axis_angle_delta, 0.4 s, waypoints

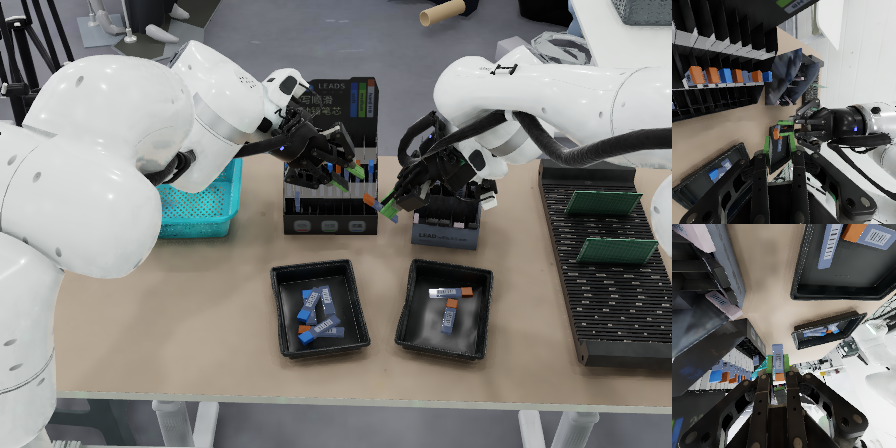R 565 -11 121, -4 60 -80, -99 5 9, 15. L 576 57 172, 9 -74 -67, 1 -67 74, 27. Camera -405 53 968, 74 2 -68, 3 -100 0

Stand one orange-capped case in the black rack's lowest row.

right position: 0.7 0.6 0.2; rotation: 0.63 0.25 -0.73 7.5; gripper: 0.0
left position: 0.0 0.0 0.0; gripper: 2.7
